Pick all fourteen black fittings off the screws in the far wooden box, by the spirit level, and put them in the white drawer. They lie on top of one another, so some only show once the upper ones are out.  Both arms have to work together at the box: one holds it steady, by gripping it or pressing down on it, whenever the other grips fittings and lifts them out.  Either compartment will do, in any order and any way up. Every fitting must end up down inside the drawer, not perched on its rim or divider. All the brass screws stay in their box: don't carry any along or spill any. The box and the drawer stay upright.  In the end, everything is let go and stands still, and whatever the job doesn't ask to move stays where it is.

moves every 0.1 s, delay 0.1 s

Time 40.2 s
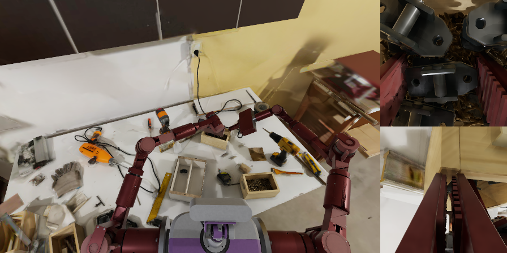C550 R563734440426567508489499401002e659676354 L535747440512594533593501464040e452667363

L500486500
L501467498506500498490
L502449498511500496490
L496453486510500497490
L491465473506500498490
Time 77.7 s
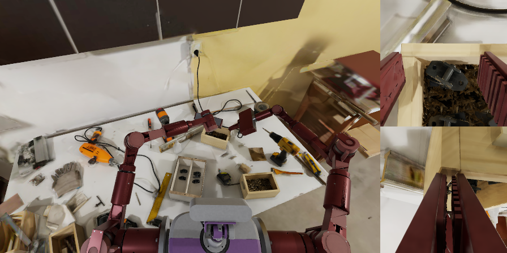C550 R563734441426567508488499401002e660676354 L533731448519585549594500465047e443657362

hold
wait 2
L501506499499500500462
L502512499498500500462
L502509499499500500484
L501508499499500501500
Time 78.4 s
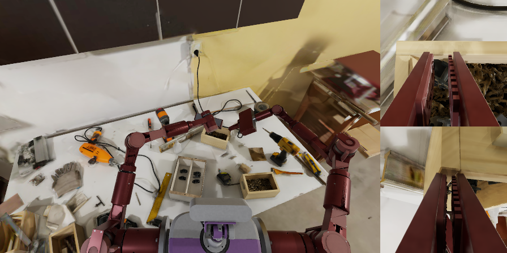C550 R563734441426567508488499401002e660676354 L533733448518586548594500465008e443658363

L500508500498500501500
L500508500
L500508500
L500507500
L500507500
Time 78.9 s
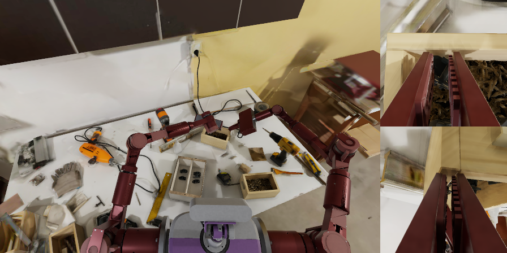C550 R563734441426567508488499401002e660676354 L533737448517587547594500465009e445660363

L502504499
L504501498
L505500498
L506500498
L506500497
